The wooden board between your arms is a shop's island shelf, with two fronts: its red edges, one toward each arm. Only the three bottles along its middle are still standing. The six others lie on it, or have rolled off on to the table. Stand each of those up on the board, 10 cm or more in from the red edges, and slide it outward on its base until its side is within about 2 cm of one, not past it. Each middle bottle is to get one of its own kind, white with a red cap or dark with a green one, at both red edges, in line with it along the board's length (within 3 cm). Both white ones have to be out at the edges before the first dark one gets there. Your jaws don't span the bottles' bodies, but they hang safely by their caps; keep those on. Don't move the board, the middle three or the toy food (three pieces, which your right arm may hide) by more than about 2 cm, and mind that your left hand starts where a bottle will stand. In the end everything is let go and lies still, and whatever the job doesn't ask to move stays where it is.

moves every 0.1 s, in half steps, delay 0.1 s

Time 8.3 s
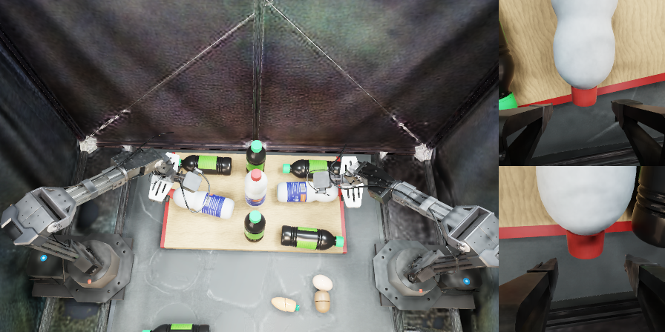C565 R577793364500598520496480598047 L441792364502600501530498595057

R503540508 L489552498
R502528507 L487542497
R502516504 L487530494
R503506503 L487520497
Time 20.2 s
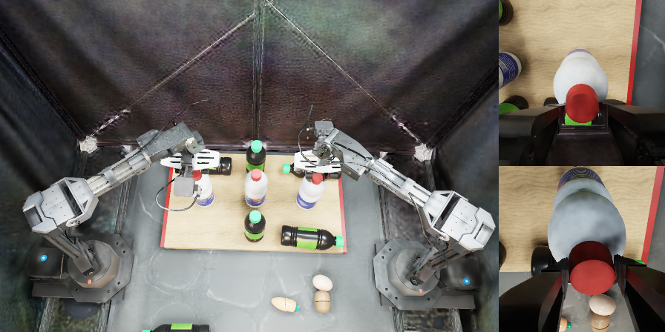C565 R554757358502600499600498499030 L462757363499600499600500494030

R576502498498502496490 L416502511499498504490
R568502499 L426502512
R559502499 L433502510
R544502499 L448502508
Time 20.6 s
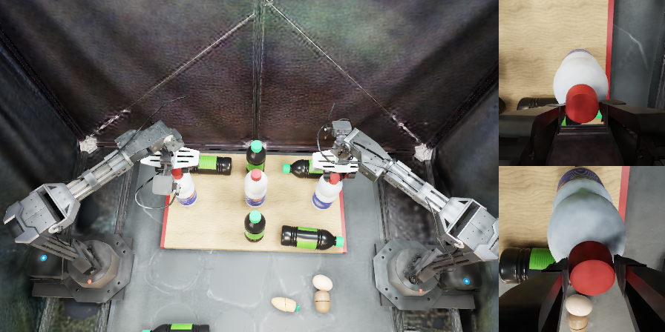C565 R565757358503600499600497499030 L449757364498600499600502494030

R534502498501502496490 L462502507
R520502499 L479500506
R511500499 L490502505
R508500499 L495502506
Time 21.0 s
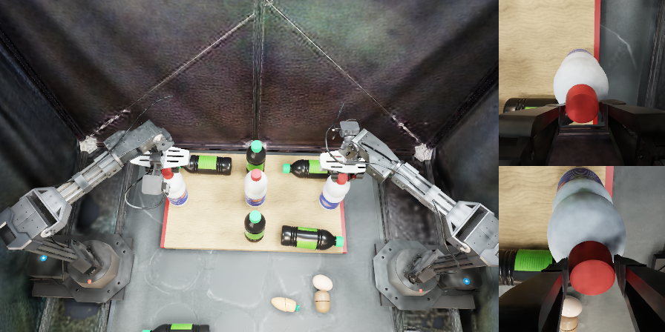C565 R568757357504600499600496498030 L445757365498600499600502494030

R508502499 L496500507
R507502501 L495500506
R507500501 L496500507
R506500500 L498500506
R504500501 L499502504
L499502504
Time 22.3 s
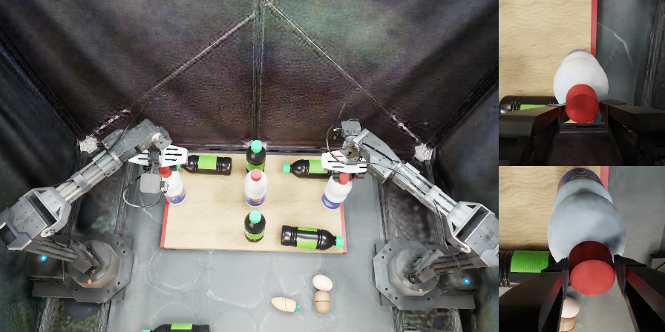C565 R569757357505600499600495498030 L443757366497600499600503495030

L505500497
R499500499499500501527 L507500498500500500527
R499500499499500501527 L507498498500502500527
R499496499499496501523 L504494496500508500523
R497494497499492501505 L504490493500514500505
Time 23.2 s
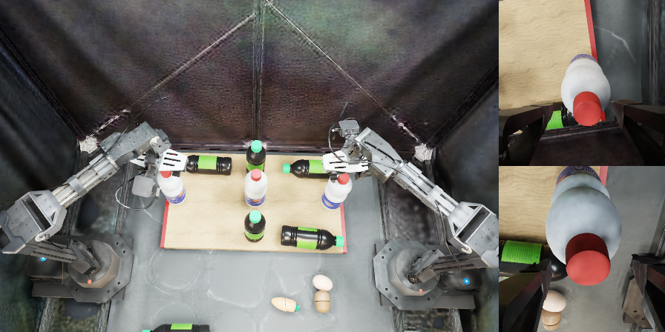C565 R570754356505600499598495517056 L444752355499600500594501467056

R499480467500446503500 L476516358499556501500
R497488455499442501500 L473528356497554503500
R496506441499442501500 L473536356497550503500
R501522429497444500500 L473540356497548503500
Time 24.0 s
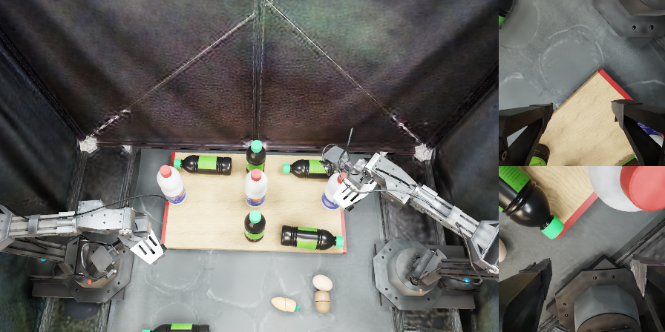C565 R572758337502600502566497575056 L436761304501600500558499419056

R500570431497446500500 L473554361499546504500
R500576439497446500500 L473558361502548504500
R500578449497450500500 L475566368502550504500
R500576457497454500500 L476574373503550503500
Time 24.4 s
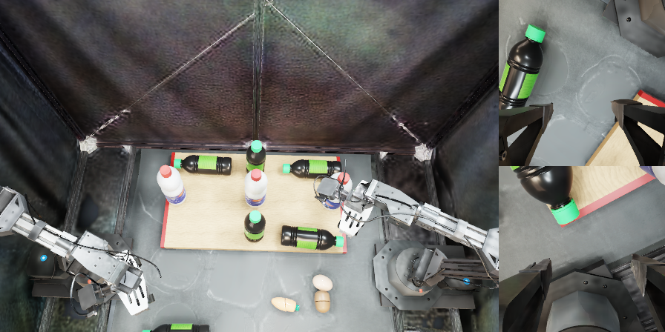C565 R572768329500600503541497591056 L433768281501600499534499406056

R501572469499460499500 L478582392504544504500
R500566476497464497500 L480586408504540504500
R499556483497472497500 L485582439503534503500
R501552487497476497500 L489576458503530503500
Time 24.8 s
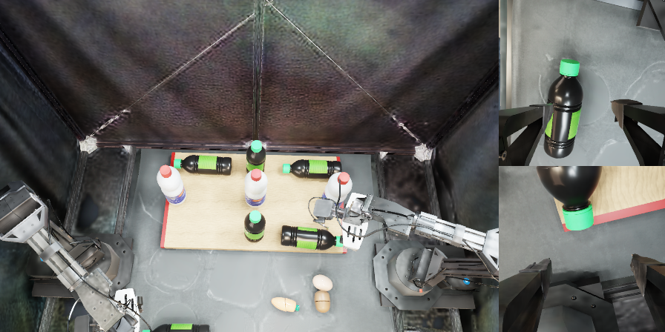C565 R572778325499600504520497598056 L430781264500600499509499400056

R502542489497482497500 L492560482503522503500
R501534490496488496500 L493550496506514502500
R499524489496492496500 L495532503504508501500
R499516489496496496500 L493520507503504503500
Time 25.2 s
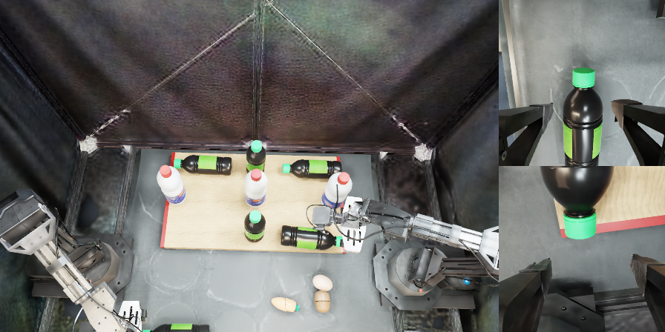C565 R572782325498600504513497599056 L430788260501600499499499400056

R502514489 L492514509
R501514490 L494512510
R501514490 L494512510
R502514489 L495512509
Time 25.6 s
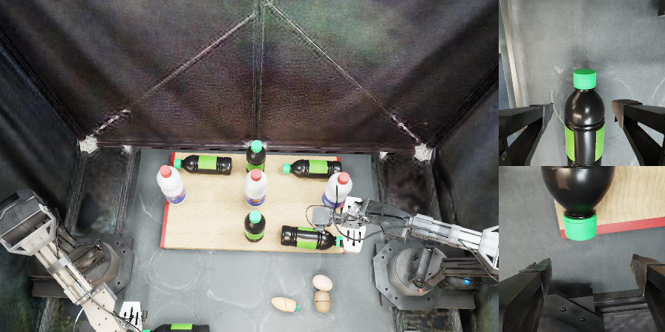C565 R572783325499600503512497599056 L430788260500600499498499400056

R501508493 L496510507
R501506496 L499506504
R501504499 L500502503
hold
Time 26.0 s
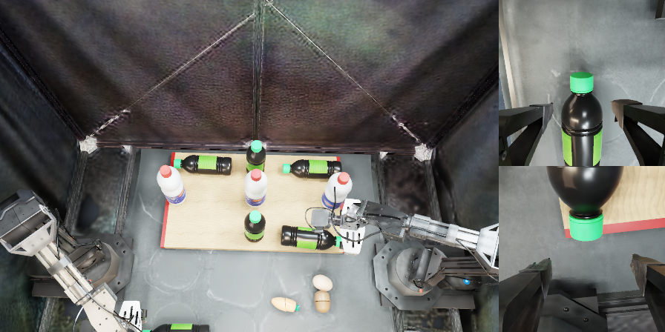C565 R572784324500600502512498599056 L429789261499600500498500400056

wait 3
R500512500 L501512499
R500524500 L501526499
R500548500 L504550498
R500564500 L504566498
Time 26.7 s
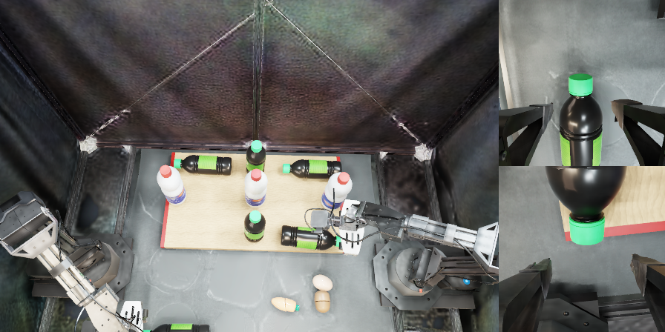C565 R572789324500600502512498599056 L430795261499600501498501400056

R499564501 L504568498
R501558501 L501560499
R500544500 L501544499
R500532500 L501532499
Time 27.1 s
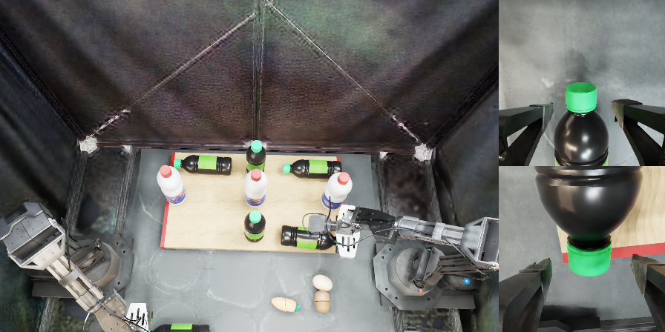C565 R572798324500600502511498599056 L430804261499600501498501400056

R499516501 L501516499
R500506500 L500506500
hold
hold
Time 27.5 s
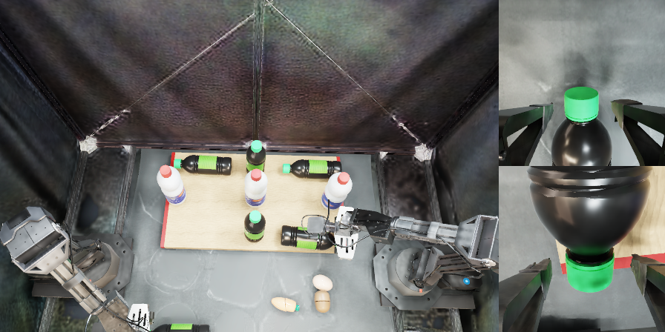C565 R572800324500600502511498599056 L430807261499600501498501400056

hold
R501500501501500501460 L501500499501500499460
R501500501500500500460 L501500499501500499460
R500500500500500500460 L501498499500500500460
R499498501501500501470 L500498497500500500470
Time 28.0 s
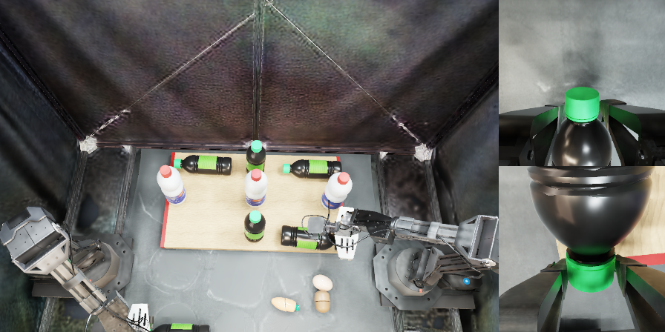C565 R572801324500600502511498599031 L430807261499600501498501400031

R499498501500500500471 L500498497500500500470
R499498501501500501471 L499500499500500500470
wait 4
R500492500500500500505 L500490500500500500505
R500484500 L500482500
R496462502500500503500 L504458498500500497500
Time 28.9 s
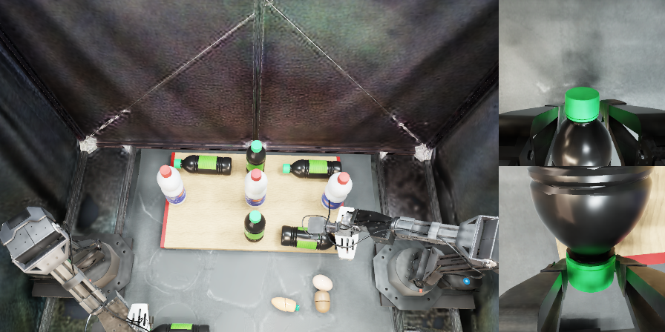C565 R573799324501600501511498599031 L429806262498600503498503400031

R489442504 L510436495497500495500
R473418506502500507500 L528410493497500492500
R464402508502500510500 L539394492495500490500
R441390509502500510500 L563384492495500490500
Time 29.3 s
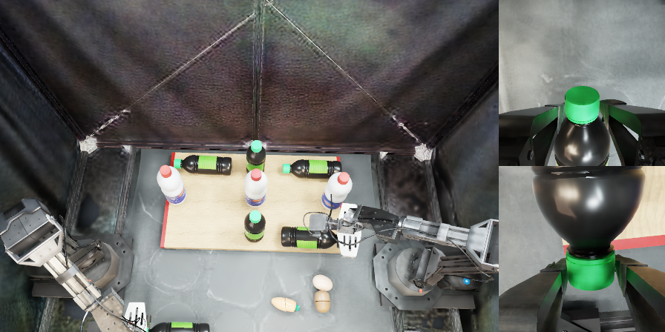C565 R569786325498600502511498599031 L433792261501600503498503400031

R425388509501500511500 L581382496495500490500
R409394510501500511500 L599388497496500489500
R400404513501502508500 L610396496496498489500
R395418514501502508500 L612414494497498492500
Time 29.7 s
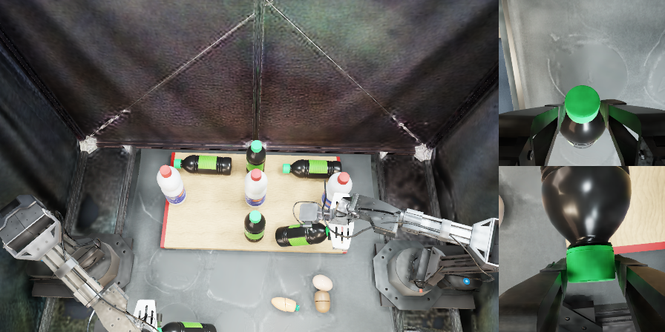C565 R557771326493600503511498599031 L447776260505600502497502400031

R396428515501500508500 L612424497497496492500
R412442513499514507500 L601436512497476495500
R428454509497526503500 L589442526494460498500
R447462506496544502500 L572444558494448498500
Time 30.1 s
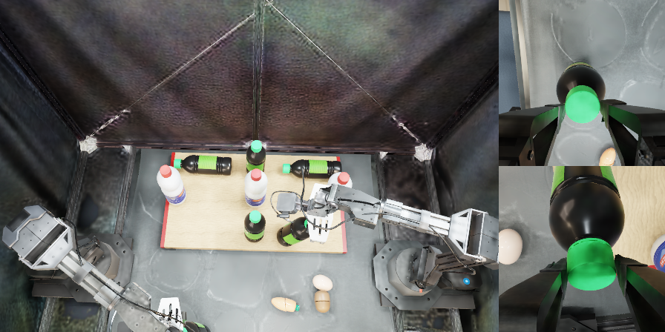C565 R542762328493600503523499597031 L464766263504600502513502401031

R461466505494554500500 L563446582493444496500
R473468506496558502500 L545454603493442496500
R481470507497560500500 L531460613494442498500
R488474505497556500500 L517460617494444495500
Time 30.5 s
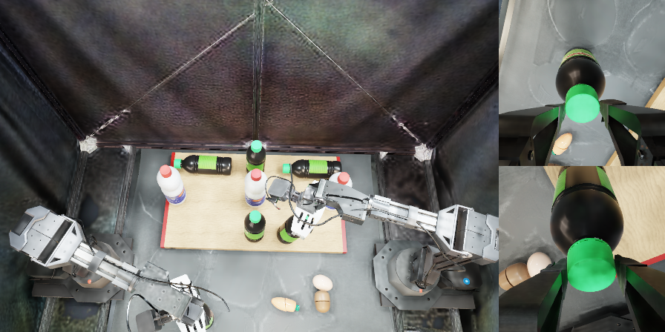C565 R539759328495600501557501582031 L471762280501600503547502412031

R492474506497550500500 L510460621494446495500
R498472509499542501500 L505466624494446495500
R501472514499538501500 L499472628496446496500
R504474514500540500500 L498476626497446495500
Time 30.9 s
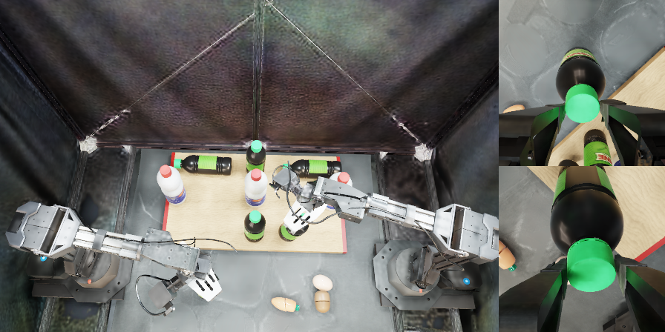C565 R539757328498600500576502564031 L472759302500600501573501432031

R504478514500546500500 L498476623497448495500
R499484513500554500500 L498480621498446496500
R499488513500560500500 L497480618498444496500
R498494511499560499500 L501484605498446496500
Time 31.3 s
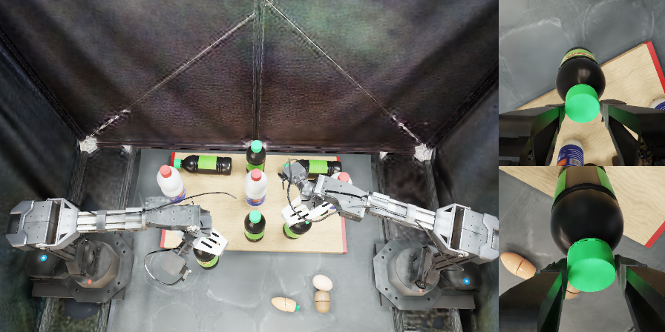C565 R540756328500600499594500535031 L471759322498600500592502460031

R498498514500558500500 L505490595500448497500
R497504513501550499500 L506496569500454497500
R498510511501544499500 L505498552501458496500
R499520510501532499500 L506504532501468496500
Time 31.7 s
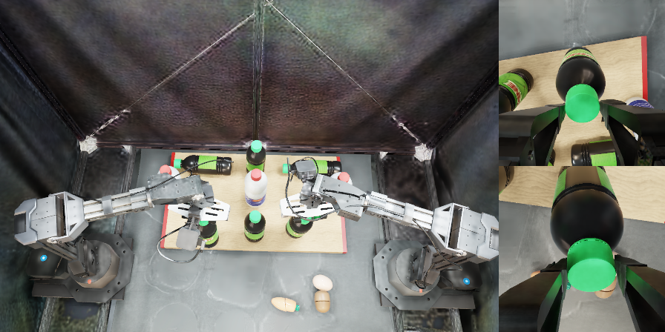C565 R540758329501600498600499506031 L471761333496600500599504488031

R501526508501522499500 L507508519502476494500
R501524508501512501500 L506510511502488494500
R499520507501506501500 L502514507501494496500
R501510508 L500508506
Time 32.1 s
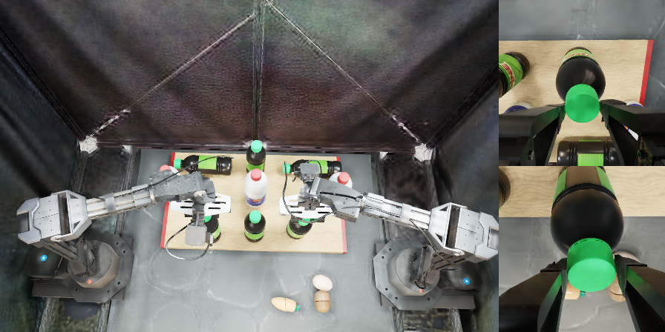C565 R540762329501600498600499500031 L471763335497600500600503495031

R501502508 L502500504
R499498507 L499498504
R502496507 L499498504
R502496507 L499498504
R502496507 L499498504
R500496506 L499498504
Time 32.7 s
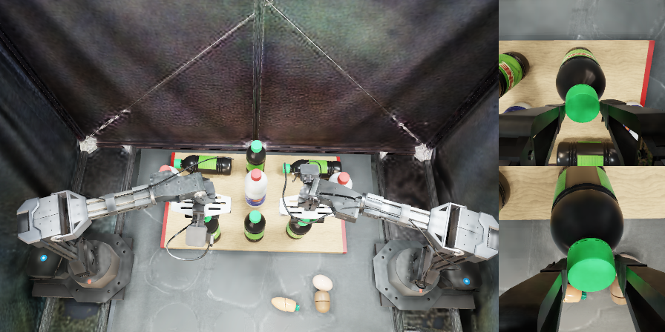C565 R540763329501600498600499499031 L471763335498600500600502495031

R500496503 L499500504
L500498503
hold
hold
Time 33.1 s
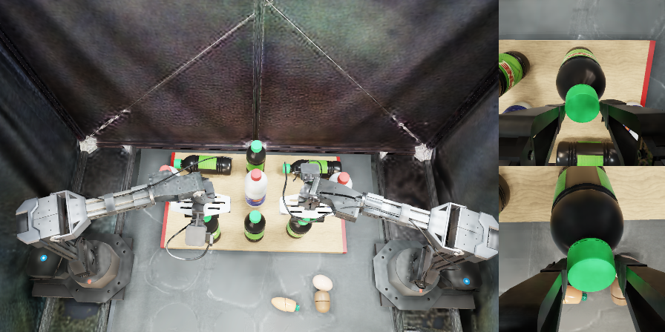C565 R540763330501600498600499498031 L471763335498600500600502496031

R499500504500500500520 L501500501500500500520
R498498506500500500520 L500502500500500500520
R498502520500500500513 L502506491500502500513
R496506531 L503510484
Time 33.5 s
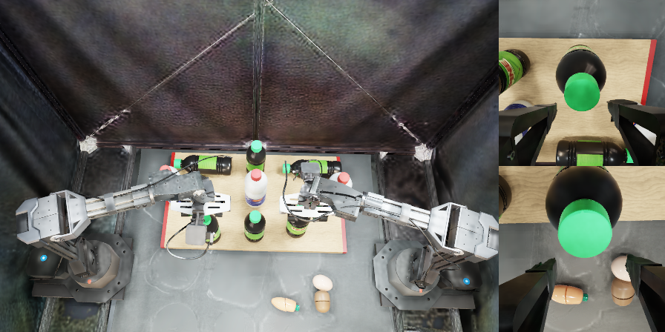C565 R540762331501600499600499498050 L471764335499600500600501496050

R497510524 L503508484
R498508511 L502504486
R496506502 L502500489
R497506500 L502500491
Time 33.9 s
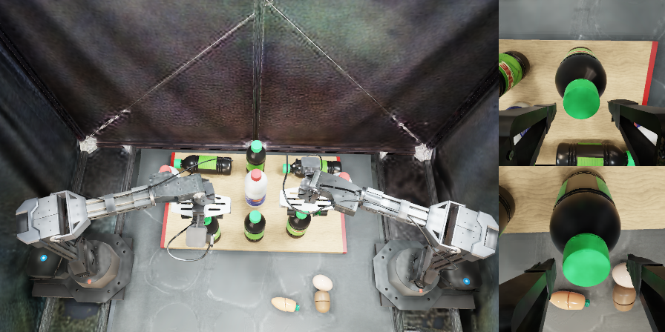C565 R540762334500600499600500497050 L471765335499600500600501496050

R497508500 L502500491
R499508499 L501500493
R499506499 L501500496
R500504500
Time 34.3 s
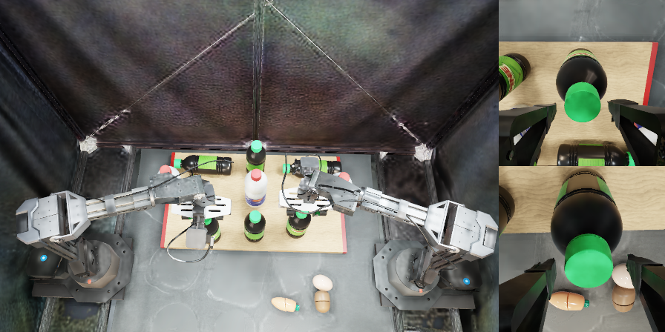C565 R540763334501600499600499498050 L472765334499600500600501495050

hold
hold
hold
R500500500500500500460 L500500500500500500460
R500500500500500500460 L500500500500500500460
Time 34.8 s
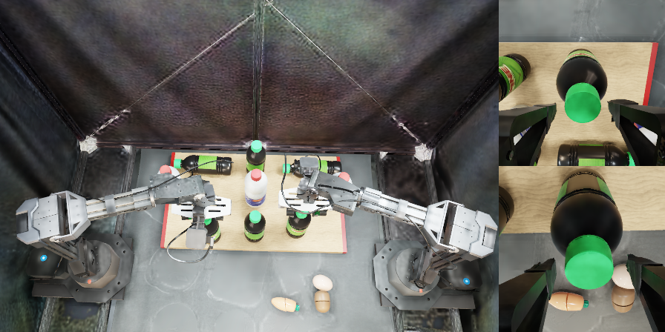C565 R540763334501600499600499498034 L472765334499600500600501495034

R500500500500500500464 L500500500500500500464
R501500499500500500471 L499500499500500500471
R501500499500500500471 L499500499500500500471
R501500499500500500471 L499500499500500500471
